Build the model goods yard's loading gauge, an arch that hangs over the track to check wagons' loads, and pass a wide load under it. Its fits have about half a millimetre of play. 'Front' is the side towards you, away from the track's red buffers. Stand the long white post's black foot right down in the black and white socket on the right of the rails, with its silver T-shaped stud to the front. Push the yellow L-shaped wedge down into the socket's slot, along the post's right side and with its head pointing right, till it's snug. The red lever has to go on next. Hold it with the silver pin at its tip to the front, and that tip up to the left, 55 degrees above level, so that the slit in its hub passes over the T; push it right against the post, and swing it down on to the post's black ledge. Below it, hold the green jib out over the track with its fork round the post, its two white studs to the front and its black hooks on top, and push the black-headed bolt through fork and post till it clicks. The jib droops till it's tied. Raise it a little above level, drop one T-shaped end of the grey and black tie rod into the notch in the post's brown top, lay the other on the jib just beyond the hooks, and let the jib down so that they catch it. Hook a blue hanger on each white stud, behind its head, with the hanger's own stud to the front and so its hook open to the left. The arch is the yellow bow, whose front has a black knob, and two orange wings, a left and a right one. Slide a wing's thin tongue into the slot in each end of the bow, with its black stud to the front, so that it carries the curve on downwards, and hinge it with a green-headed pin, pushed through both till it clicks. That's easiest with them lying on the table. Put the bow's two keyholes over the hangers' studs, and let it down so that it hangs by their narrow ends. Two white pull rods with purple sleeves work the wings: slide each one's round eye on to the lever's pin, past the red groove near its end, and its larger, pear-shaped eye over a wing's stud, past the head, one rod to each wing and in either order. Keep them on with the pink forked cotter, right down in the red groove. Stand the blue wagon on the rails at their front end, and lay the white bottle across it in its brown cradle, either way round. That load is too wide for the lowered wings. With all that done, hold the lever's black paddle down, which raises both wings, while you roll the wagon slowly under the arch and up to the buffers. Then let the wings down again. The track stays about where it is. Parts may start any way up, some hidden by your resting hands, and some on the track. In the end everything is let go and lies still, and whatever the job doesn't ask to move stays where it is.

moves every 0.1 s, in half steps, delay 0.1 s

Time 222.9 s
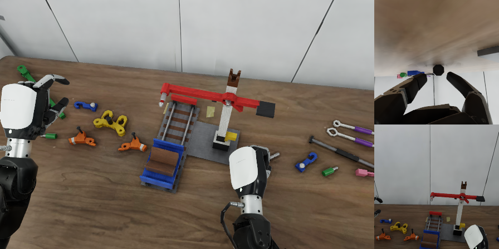C562 R550685319577549541454499589029e563672218 L426647352556558560516422560031e392666242

R498516498
R498512498
R498512498498500498486e482508490
R496510499496500499486e480508491
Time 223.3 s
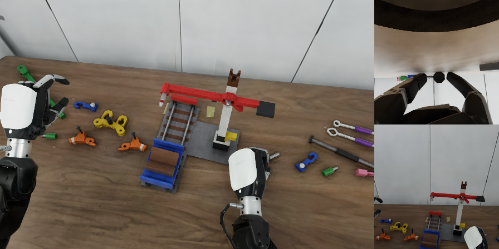C562 R550686319578548541454498589026e562672217 L426647352556558560516422560031e392666242

R495510497496500501479
R495508497498498500485
R495508497498498500490
R497508496498498500490
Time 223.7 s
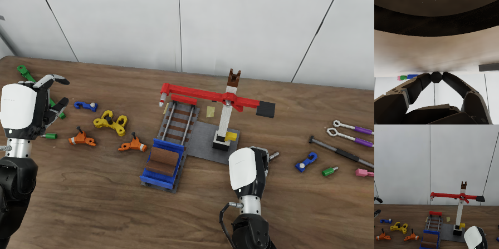C562 R550686319578548541454498589015e560673217 L426647352556558560516422560031e392666242

R497508496498500500490
R497506496
R497506496
R498506498
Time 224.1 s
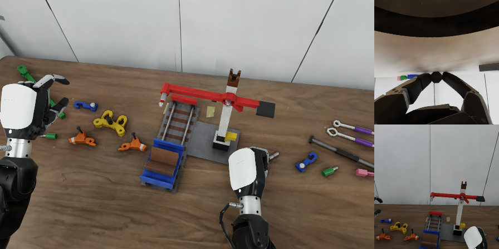C562 R550686319578548541454498589014e560673217 L426647352556558560516422560031e392666242

R498506498
R500496498
R500488498
R499470494
R501452492
R503438492
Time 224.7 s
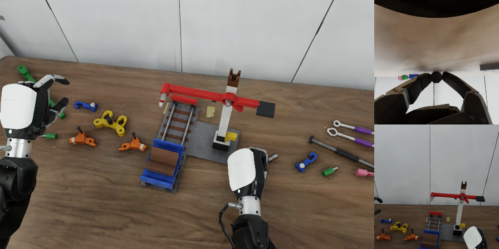C562 R549685318577550539454502589014e561673216 L426647352556558560516422560031e392666242

R503432493508500501490
R504452499508500501490
R507468505506502499490
R509480507
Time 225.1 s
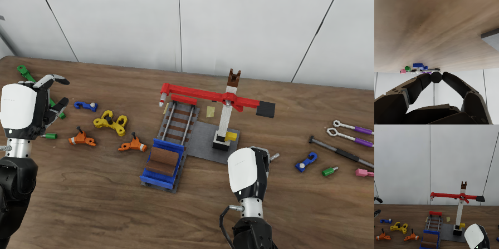C562 R548679316577550540453501588014e562673216 L426647352556558560516422560031e392666242

R507480507506502499490
R505478507508502501490
R505480507506502501490
R505484505
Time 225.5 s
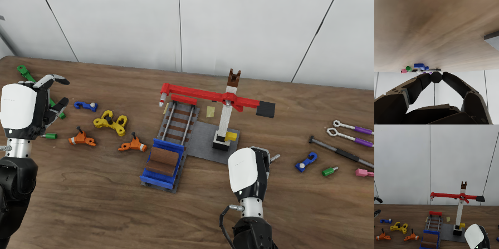C562 R549679316577550540453502588014e562672216 L426647352556558560516422560031e392666242

R505488503
R504494501
hold
hold
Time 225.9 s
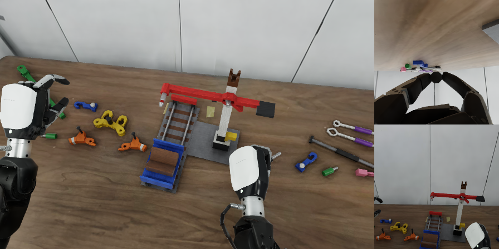C562 R549677316577549540454501589014e563672216 L426647352556558560516422560031e391665242

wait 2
R495492491503496508490 L494508503497504508500
R491486481504490516490 L487516506494508517500
R487476469505486523490 L475526510492510527500
R490474461504484528490 L469532511488512532500
R490468459507484531490 L465536511487514536500
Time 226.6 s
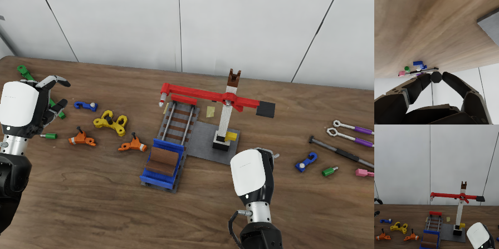C562 R547673312565560547447490584014e567671212 L424652353551568553532429563031e386661244

R492466461509484531490 L464534513487514538500
R491466467508484529490 L473518510493506523500
R494468471506484529490 L487504506499500508500
R495468479506482529490
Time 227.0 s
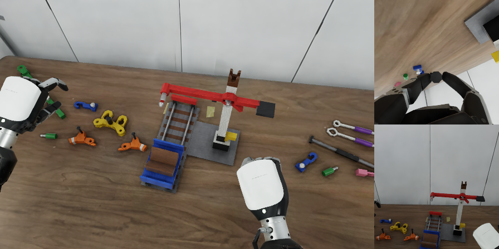C562 R545667306546569556442475578014e572669205 L419656354542578546546438564031e380655246

R498466486508484529490
R501466490508486529490
R499466490506484529490
R501468490506484527490
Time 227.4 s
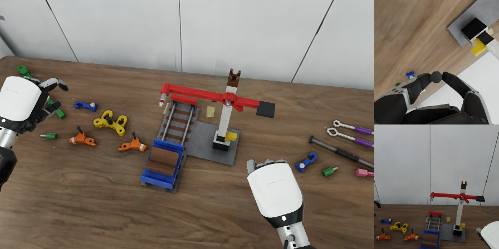C562 R542660303518575564441456568014e579666200 L419657354541579546546439564031e379655246

R501466492508486527490
R499470492508486529490
R499472492506484529490
R499474492506484529490
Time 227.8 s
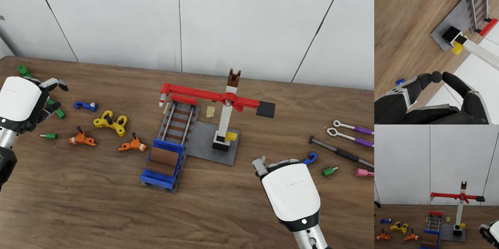C562 R542652302493573569446440559014e583663198 L419657354541579546546439564031e379655246

R497474492506484527490
R497474492506484529490
R497474492506484529490
R498474498506484529490
